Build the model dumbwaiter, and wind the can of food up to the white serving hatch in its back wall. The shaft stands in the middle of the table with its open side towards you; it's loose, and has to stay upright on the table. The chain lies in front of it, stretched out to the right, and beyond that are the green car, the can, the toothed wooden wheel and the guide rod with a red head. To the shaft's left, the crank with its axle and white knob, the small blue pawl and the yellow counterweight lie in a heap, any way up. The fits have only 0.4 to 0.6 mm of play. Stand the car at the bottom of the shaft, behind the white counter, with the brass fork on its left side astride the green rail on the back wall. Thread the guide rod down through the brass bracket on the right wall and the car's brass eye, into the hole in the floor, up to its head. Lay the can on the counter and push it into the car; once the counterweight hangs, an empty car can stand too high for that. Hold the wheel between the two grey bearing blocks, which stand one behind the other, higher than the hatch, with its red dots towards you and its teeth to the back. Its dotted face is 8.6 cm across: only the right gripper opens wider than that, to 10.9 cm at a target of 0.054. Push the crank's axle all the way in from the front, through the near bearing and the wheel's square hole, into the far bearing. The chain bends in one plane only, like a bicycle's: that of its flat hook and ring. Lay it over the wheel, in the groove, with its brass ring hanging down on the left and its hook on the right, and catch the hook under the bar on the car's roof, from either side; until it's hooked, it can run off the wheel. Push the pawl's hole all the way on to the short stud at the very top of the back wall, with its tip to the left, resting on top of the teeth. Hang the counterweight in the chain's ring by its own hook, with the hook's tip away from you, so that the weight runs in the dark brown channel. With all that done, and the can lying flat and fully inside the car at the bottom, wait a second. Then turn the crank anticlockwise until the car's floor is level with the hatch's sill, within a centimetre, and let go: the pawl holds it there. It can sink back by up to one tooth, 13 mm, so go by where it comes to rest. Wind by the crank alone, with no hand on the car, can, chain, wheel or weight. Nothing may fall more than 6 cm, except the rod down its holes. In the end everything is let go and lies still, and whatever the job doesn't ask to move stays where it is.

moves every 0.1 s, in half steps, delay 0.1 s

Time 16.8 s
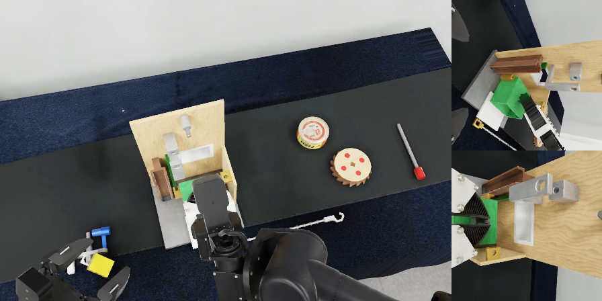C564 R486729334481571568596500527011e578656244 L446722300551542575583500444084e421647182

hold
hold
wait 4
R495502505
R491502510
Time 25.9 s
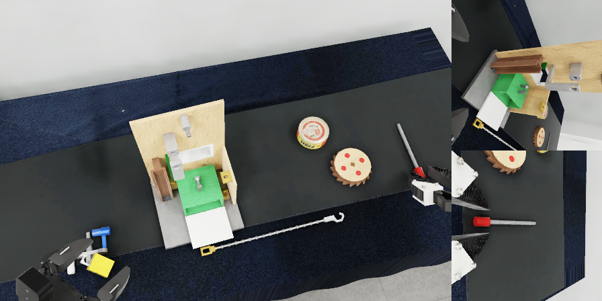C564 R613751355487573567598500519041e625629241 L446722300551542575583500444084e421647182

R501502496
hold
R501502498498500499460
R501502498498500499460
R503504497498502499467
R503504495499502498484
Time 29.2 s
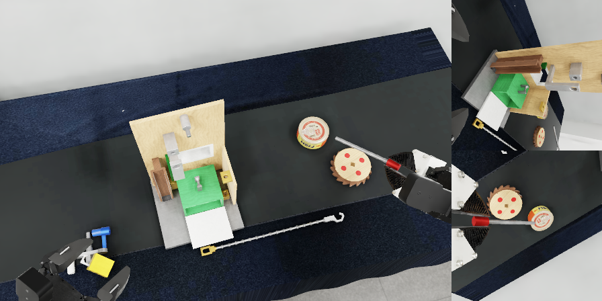C564 R582721347482574565522438576017e637604245 L446722300551542575583500444084e421647182

R390418500521432452490
R389422495521430452490
R392424494522432450490
R392426492524432450490
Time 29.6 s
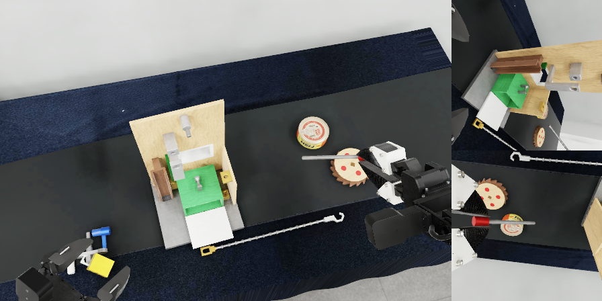C564 R566709345479573565467432566017e636603247 L446722300551542575583500444084e421647182

R385426490523432452490
R385428488524432450490
R376424490525432451490
R373424489525432451490
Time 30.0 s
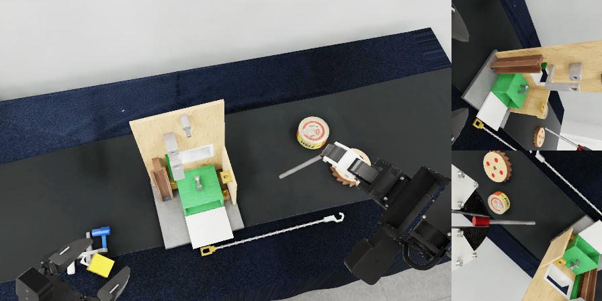C564 R542697340475572564415451522017e632608252 L446722300551542575583500444084e421647182

R364424489525436453490
R364422491526440455490
R358424489525440459490
R360426488525442459490
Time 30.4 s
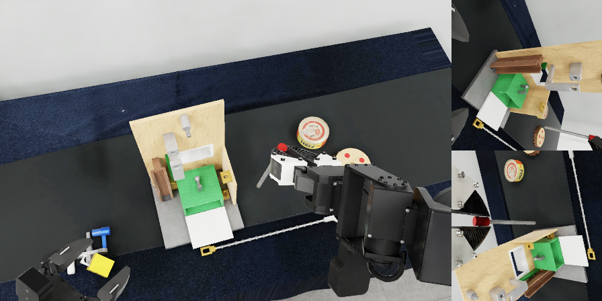C564 R516686335471573562405484475017e622616262 L446722300551542575583500444084e421647182

R394454503519460474490e417534565
R424482513513478489490e438526537
R466506518508492494490
R480508513
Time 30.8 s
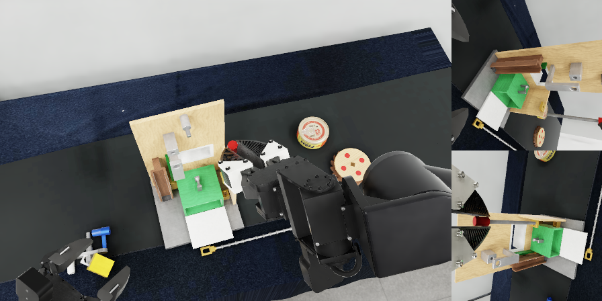C564 R500683335468571563410498456017e610622272 L446722300551542575583500444084e421647182

R493500511
R498494508
R498490506
R498490506
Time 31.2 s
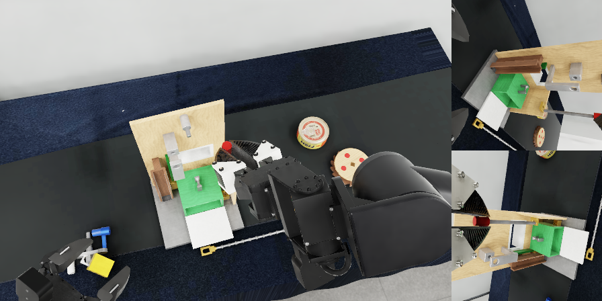C564 R499685335468571563410499456017e608623272 L446722300551542575583500444084e421647182

R498490506
R500490506
R500490506
R501494504
R501496502
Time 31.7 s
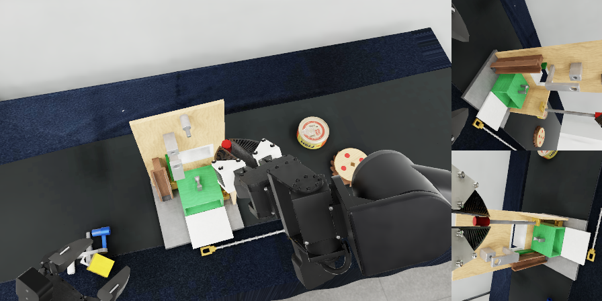C564 R499684336468571563410499456017e608623273 L446722300551542575583500444084e421647182

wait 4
R499502502
R498502506
R498504508502500501490
R496504507
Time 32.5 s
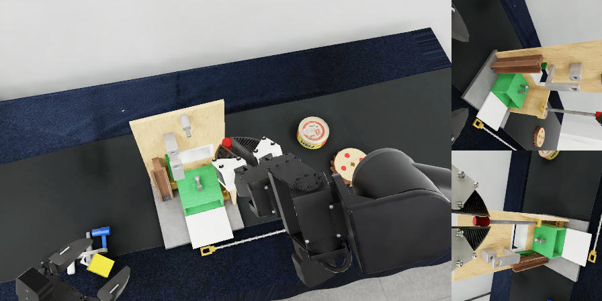C564 R499683338468570564410500456017e608623273 L446722300551542575583500444084e421647182

R498506501
R499506498
R499504498
R499504498
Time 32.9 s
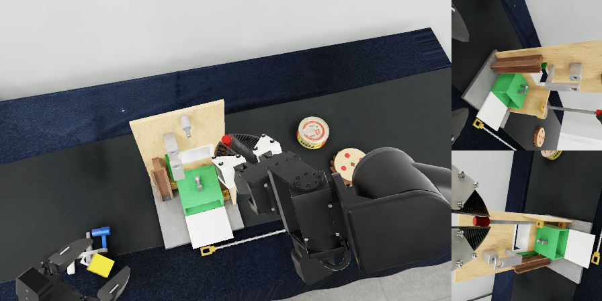C564 R499683338468570564410500456017e608623273 L446722300551542575583500444084e421647182

R499504498
R499504498
R499504498
hold
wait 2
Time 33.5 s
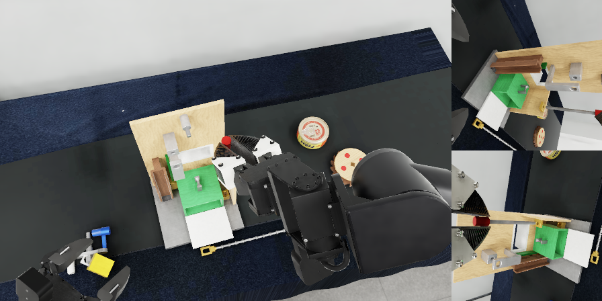C564 R499684338468570564410500456017e608623273 L446722300551542575583500444084e421647182

hold
R498502499
R498504499
R499506498
R501506498
R500508500
R500508500
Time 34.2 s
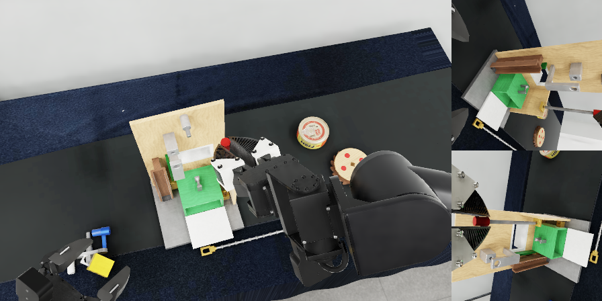C564 R498685338468570564410500456017e607624272 L446722300551542575583500444084e421647182

R500508500
R500510500
R500510500
R501510498
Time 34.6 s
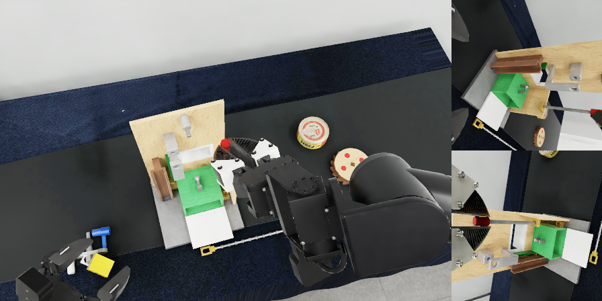C564 R498686338468569565410500456017e607624272 L446722300551542575583500444084e421647182

R501508498
R501506498
hold
hold
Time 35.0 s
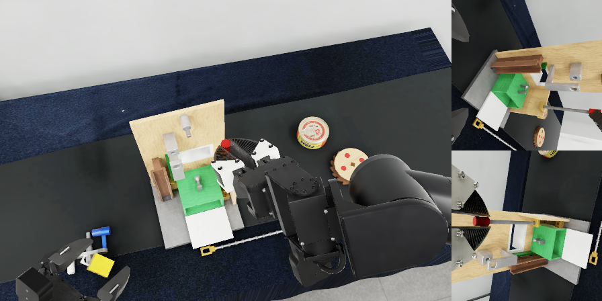C564 R499687338468569565410500456017e607625271 L446722300551542575583500444084e421647182

hold
R501526498
R501548498
R501560496
R501560498
R501556498
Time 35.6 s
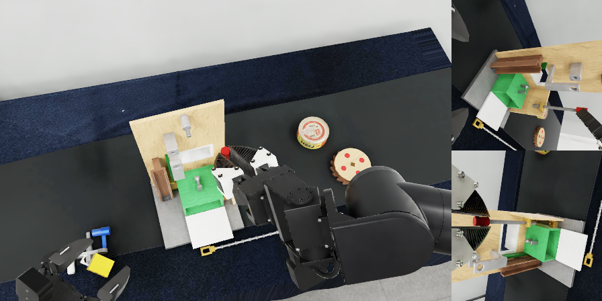C564 R498698338468569564410500456017e606628270 L446722300551542575583500444084e421647182

R501548498
R501538498
R501530498
R501524498
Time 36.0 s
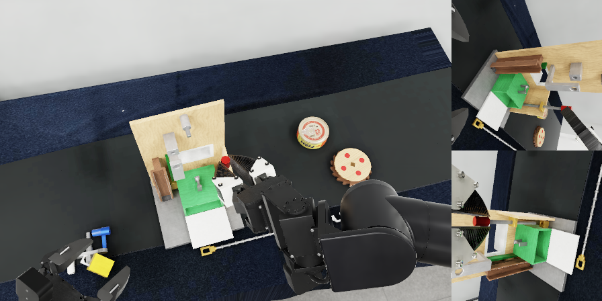C564 R498706338468570564410500456017e605630268 L446722300551542575583500444084e421647182

R500520500
R500516500
R501514498
R498514499
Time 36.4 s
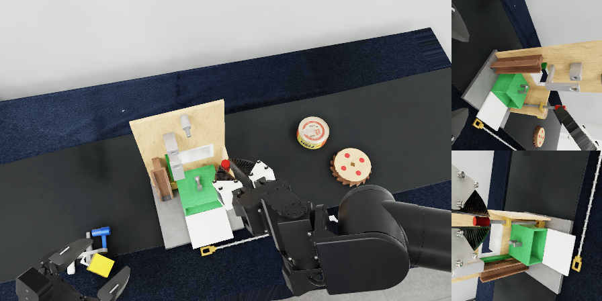C564 R498709338468570564410500456017e605631267 L446722300551542575583500444084e421647182

R498514499
R500512500
R500506500
hold
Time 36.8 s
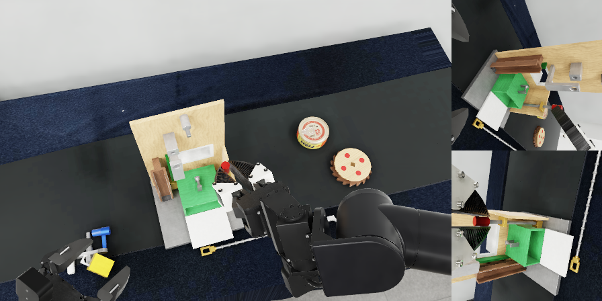C564 R498711338468570564410500456017e604632267 L446722300551542575583500444084e421647182

hold
hold
hold
R501506498
R500514500
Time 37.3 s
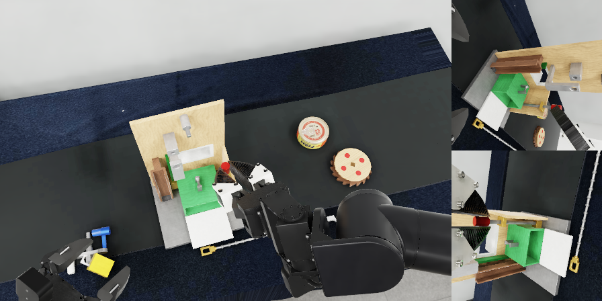C564 R498712338468570564410500456017e604632267 L446722300551542575583500444084e421647182

R500518500
R500516500
R500510500
R500508500
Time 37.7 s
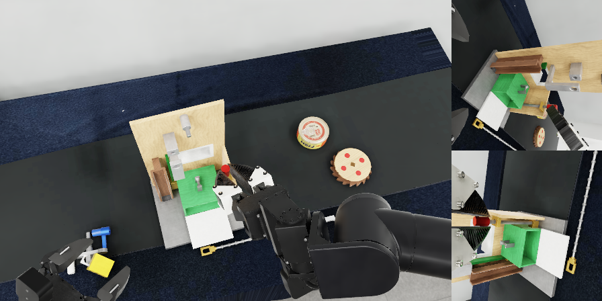C564 R498715338468570564410500456017e604633266 L446722300551542575583500444084e421647182

R500508500
R500510500
R500510500
R500510500
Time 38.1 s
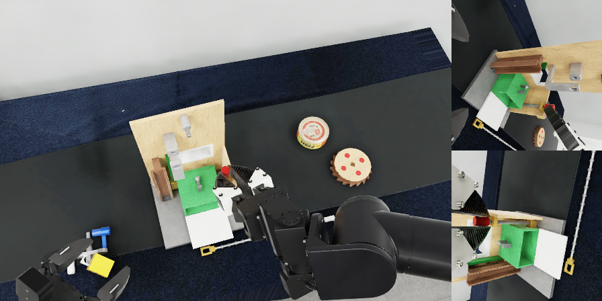C564 R498716338468570564410500456017e603634266 L446722300551542575583500444084e421647182

R500512500
R501508498
R501504498
R501504498
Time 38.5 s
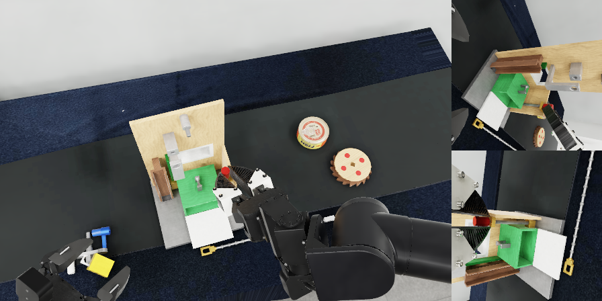C564 R498717338468569565410500456017e603634266 L446722300551542575583500444084e421647182

R501504498
R501504498
R501504498
R501504498
R501504498
R501504498
R501504498
R501504498
R501504498
R501504498
R501504498500502500540
R501504498500502500540
R501504498500500500540
R506502502500500500540
R503500503500500500534
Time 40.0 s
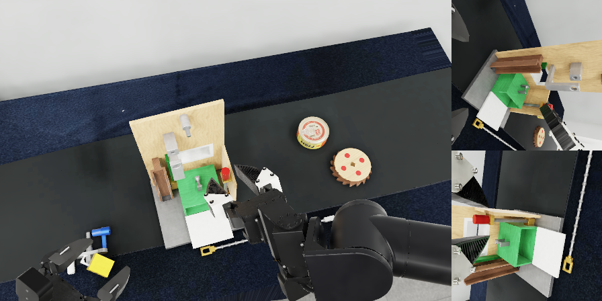C564 R498718338468569564410499456059e603635265 L446722300551542575583500444084e421647182

R501498502500500500524
R499498502500500500513
R499498502500500500506
hold
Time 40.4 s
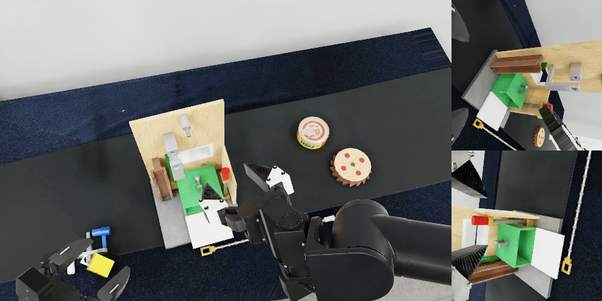C564 R498718337468570564410499456083e603635265 L446722300551542575583500444084e421647182

hold
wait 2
R504488493
R509478482
R515464467
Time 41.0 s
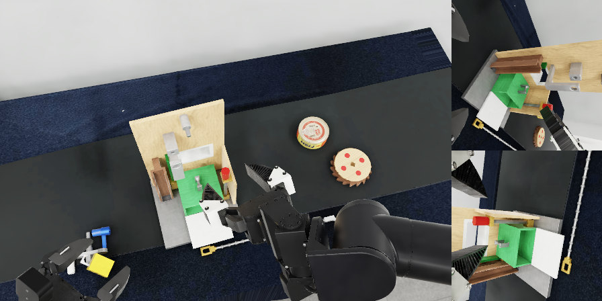C564 R499716336468569565410500456083e605634265 L446722300551542575583500444084e421647182

R521456454499502502500
R535476476488526522500
R547500504474550543500
R559524526471562548500
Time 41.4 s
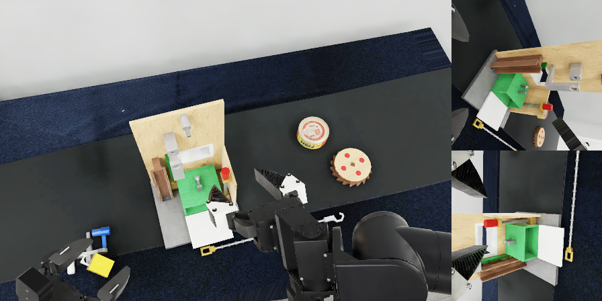C564 R505710333469570564405481474083e611633260 L446722300551542575583500444084e421647182

R559532534470566550500
R559538534470566550500
R553536535470566550500
R553536535470568550500
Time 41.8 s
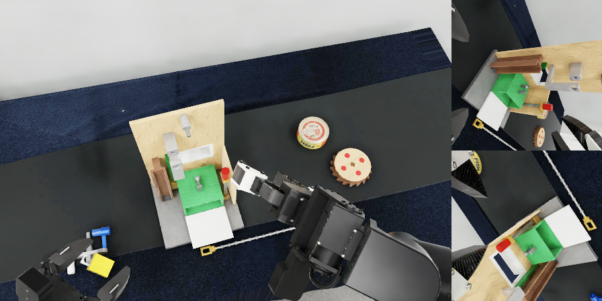C564 R516715341473573563419447526083e612637251 L446722300551542575583500444084e421647182

R552532537472568551500
R552534537475568549500
R552534537475570549500
R550532536475570549500
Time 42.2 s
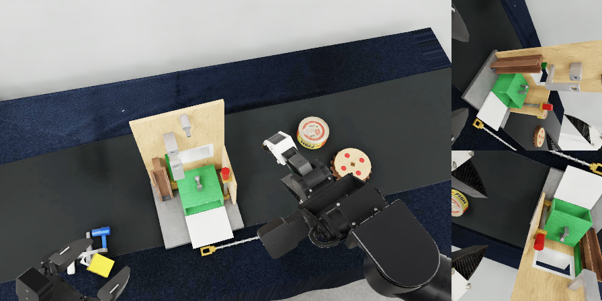C564 R527721349476575561466434567083e607645244 L446722300551542575583500444084e421647182

R552530539475572549500
R554530539476572550500
R552530539476572550500
R554532537477574548500
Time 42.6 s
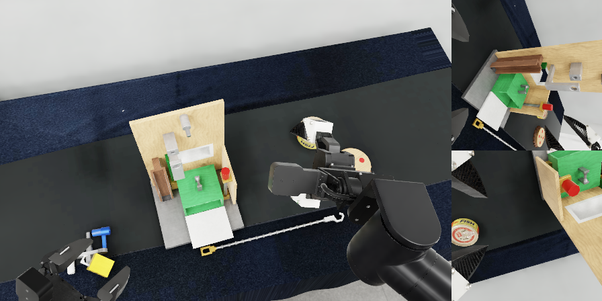C564 R535726357479577560520444580083e596652239 L446722300551542575583500444084e421647182

R553530541479574548500
R549528542479574548500
R554524545479576546500
R547528550481576547500e425496548
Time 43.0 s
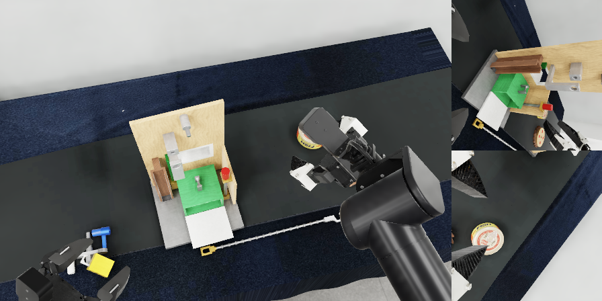C564 R548734365484581557579476556083e577656241 L446722300551542575583500444084e421647182

R544534551483576547500e436484562
R528536543490546530500
R504538532494518513500
R496526514497504503500
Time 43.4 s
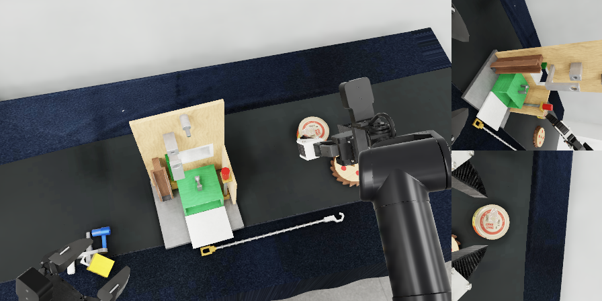C564 R554741374486582556597499526083e567655249 L446722300551542575583500444084e421647182

R495506505e508496508
Re510500501
R504500499
hold
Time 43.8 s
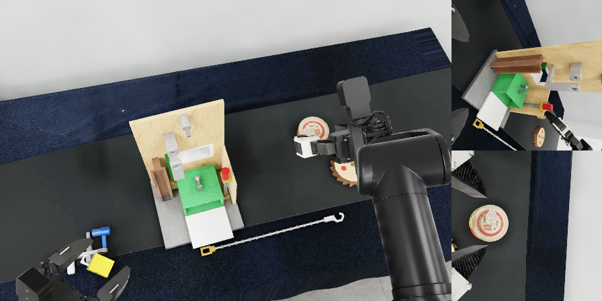C564 R553742375485582555597500526083e567654252 L446722300551542575583500444084e421647182

hold
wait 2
R499518512
R496532522
R495526517
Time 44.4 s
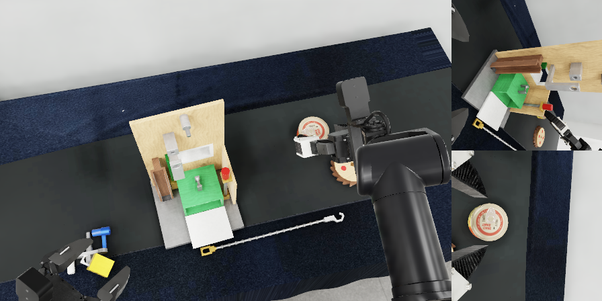C564 R552745377486582555597499526083e568653254 L446722300551542575583500444084e421647182

R498518516e522488525
R499516518e527486524
R505516514
R497514510
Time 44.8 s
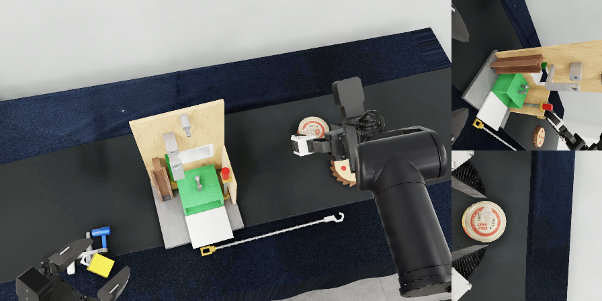C564 R552749380486582555597499526083e570650258 L446722300551542575583500444084e421647182

R495512511
R496512509e514488518
R496508509e518490517
R504508509
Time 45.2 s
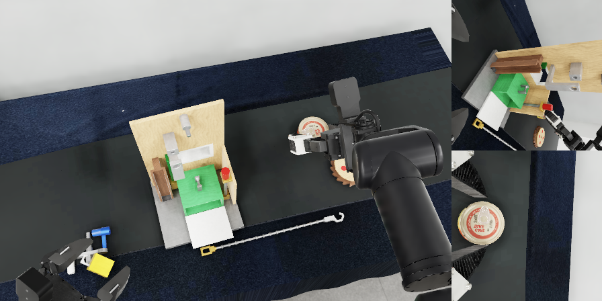C564 R551751381485582555597500526083e571649261 L446722300551542575583500444084e421647182

R500510508
R498506506
hold
R497498503
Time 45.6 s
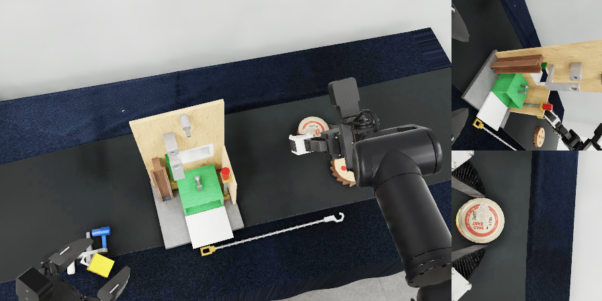C564 R552753382486582555597499526083e571647263 L446722300551542575583500444084e421647182

R498498501
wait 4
R498500499499500502460
R498500501499500502460
R499500502500500500460
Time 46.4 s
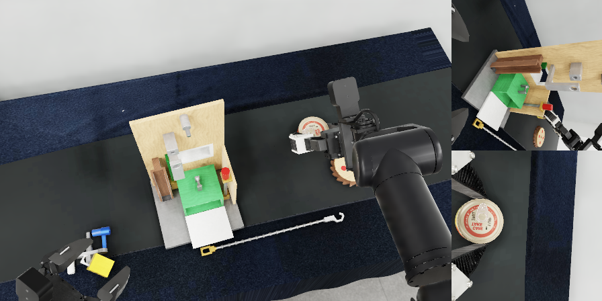C564 R551753382485582555597500526077e571647263 L446722300551542575583500444084e421647182

R502500501500500500460
R500500500500500500460
R500500500500500500460
hold
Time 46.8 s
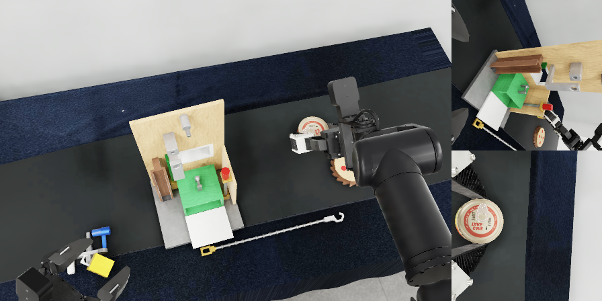C564 R551753382485582555597500526075e571648263 L446722300551542575583500444084e421647182

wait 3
R500486500
R500472500
R485458477
R474456450
R449474412501496502490e525540414
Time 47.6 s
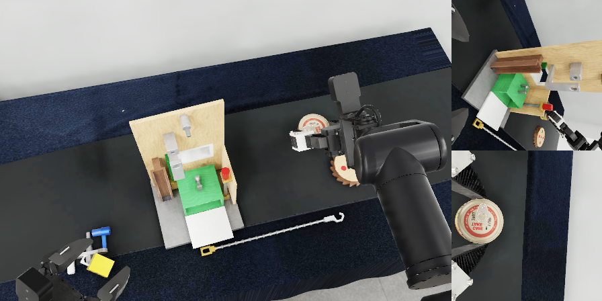C564 R550746379486582555597499526075e573650258 L446722300551542575583500444084e421647182

R432488391501494502490e526538401
R433500377500492500490
R431498378500494500490
R425496379499494502490
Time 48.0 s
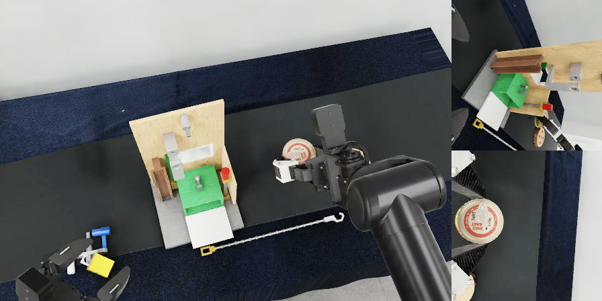C564 R536743356484581556596499529075e575657237 L446722300551542575583500444084e421647182

R424494381e509510411
R421496386499496502490e510504424
R413496392500492500490
R397494406499494502490
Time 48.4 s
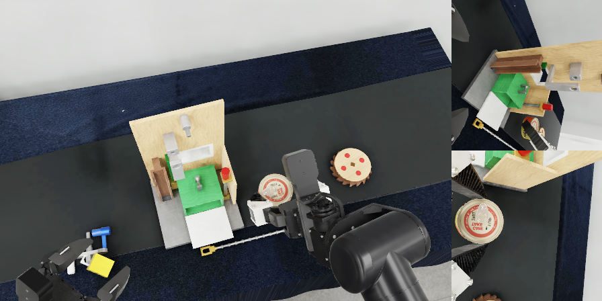C564 R521742334482581555595499532075e574659222 L446722300551542575583500444084e421647182

R381492417499494502490
R372492437e462500488
R366494450499496502490e473502518
R395508482
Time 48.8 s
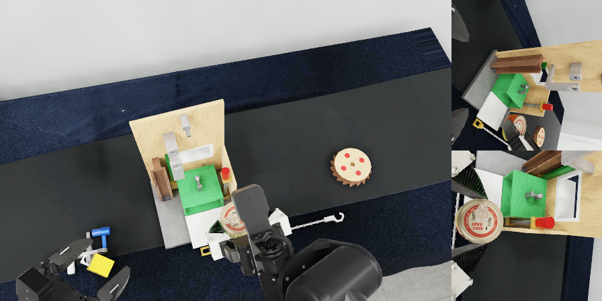C564 R501741321481582555594499533075e567660217 L446722300551542575583500444084e421647182

R427518512
R467520524
R485516525
R494508515e512500526
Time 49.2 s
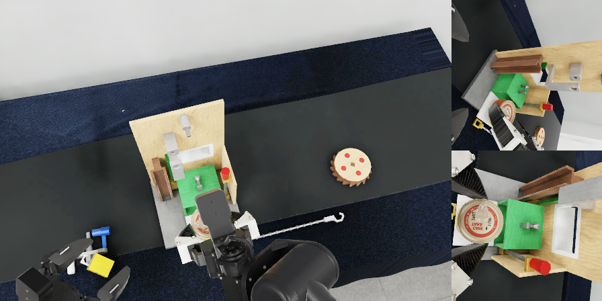C564 R488745322480582554594500535075e564660224 L446722300551542575583500444084e421647182

R497500505e514500516
R501498504
hold
hold
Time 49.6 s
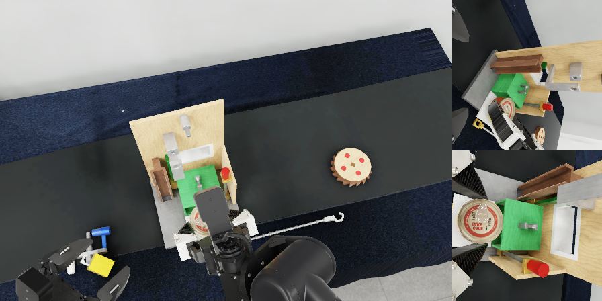C564 R488745324480581554594500535075e565660227 L446722300551542575583500444084e421647182

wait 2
R500504500
R500508500
R502510499e519498522
R502510501498498499490e525498529
R503510503
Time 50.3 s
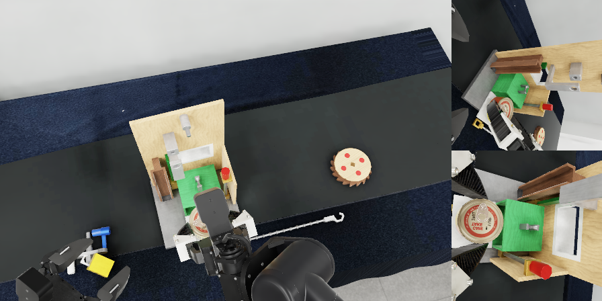C564 R488747323479582554594501535075e566660228 L446722300551542575583500444084e421647182

R501506502
R498504499
Re509498515
Re509498515
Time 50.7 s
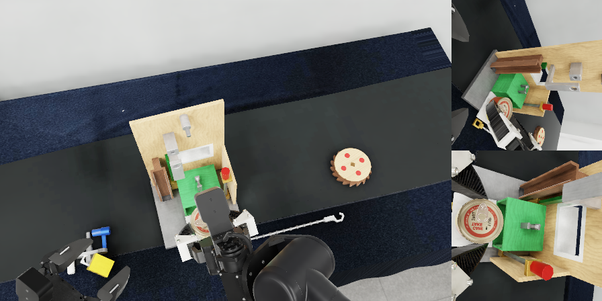C564 R488748324479582554594500535075e568659231 L446722300551542575583500444084e421647182

hold
hold
R500502500498500499514
R501502498498500499509
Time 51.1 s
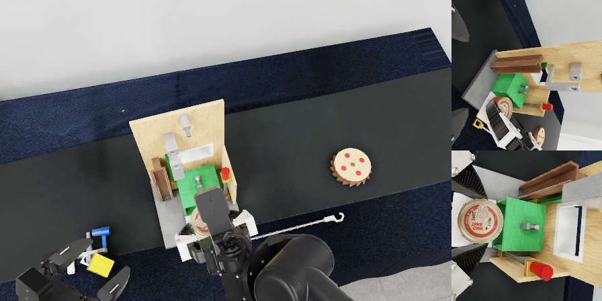C564 R488748324479582554593500536075e569659232 L446722300551542575583500444084e421647182

R502502499500500500508
R501502498500500500505
hold
hold
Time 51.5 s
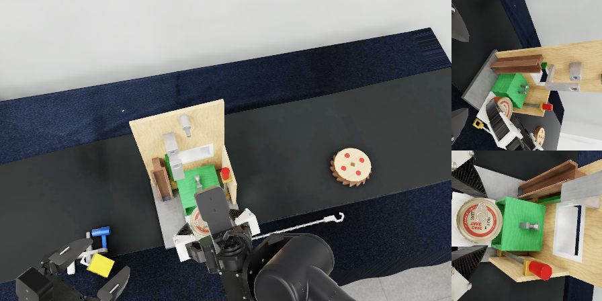C564 R488748324479582554593500535083e569659232 L446722300551542575583500444084e421647182

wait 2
R504498486
R507498473
R512496454506502502500
R517494443512504503500e554500459
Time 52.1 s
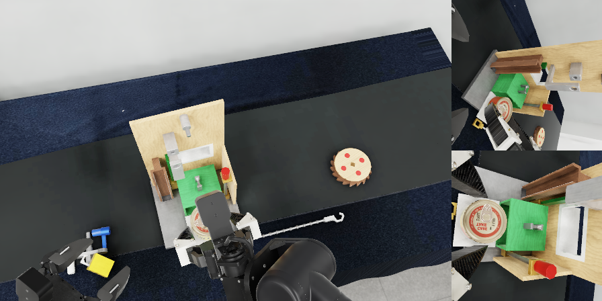C564 R489746320480580556594500534083e572659228 L446722300551542575583500444084e421647182

R517494436519506507500e561496448
R515492442525508509500
R510496447521508508500
R505502456515504506500
